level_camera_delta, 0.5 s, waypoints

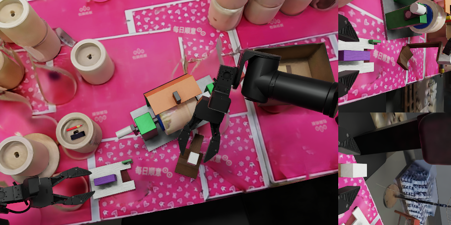R 74 821 78, -27 50 -82, -95 0 31, 61. L -255 919 -1, 80 57 19, 24 -1 -97, 54. Camera 1021, 0 97 25, 100 0 0

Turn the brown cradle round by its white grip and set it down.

R497509491500500500501 L500500500500500500501
